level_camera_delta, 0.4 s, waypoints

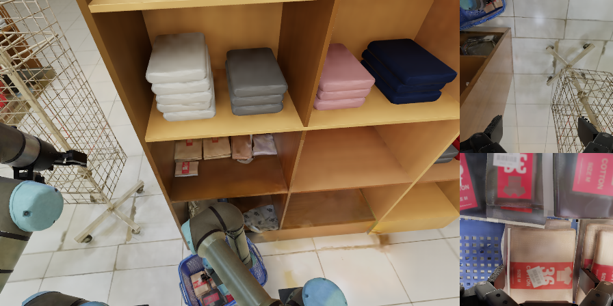R -130 1504 398, -2 100 4, -88 0 -48, 88. L -482 537 441, -7 88 46, -99 -1 -13, 88. Camera 951, -2 75 66, 100 3 0

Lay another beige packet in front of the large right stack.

R500501500500500500460
